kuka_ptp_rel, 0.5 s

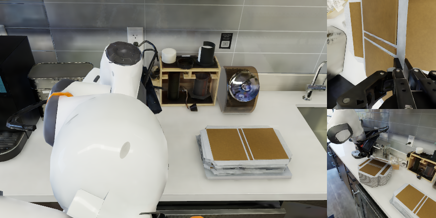R joints -136 33 126 -144 -19 146 -112, 516 -61 228, 42 19 -89, -82 -35 -46, 9. Camera -106 -212 777, 79 1 -62, 3 -100 2

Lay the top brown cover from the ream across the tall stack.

PTP_REL {A1 3.03, A2 -1.68, A3 -11.30, A4 -7.96, A5 -4.33, A6 13.46, A7 -3.05}
GRIP(0.3)
